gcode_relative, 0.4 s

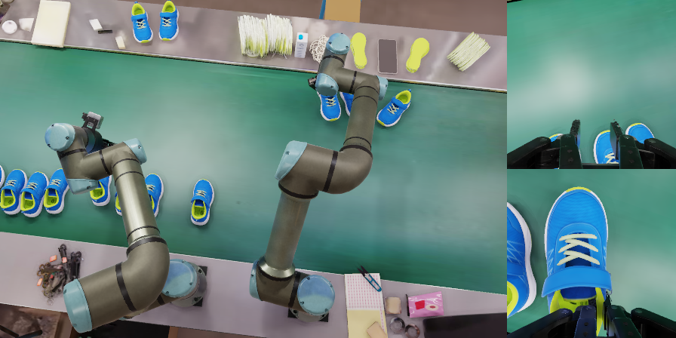R 773 -194 61, -1 5 -100, -30 95 5, 8. L 399 509 229, 33 -9 -94, -26 -97 0, 35. Camera -132 -39 1714, 32 4 -95, 12 -99 0

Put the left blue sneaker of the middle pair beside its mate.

T1 G91 G1 X-43.2 Y111.2 Z8.8 A-0.4 B-0.5 C24.3 S0.0
T2 G91 G1 X0.0 Y0.0 Z0.0 A0.0 B0.0 C0.0 S35.5
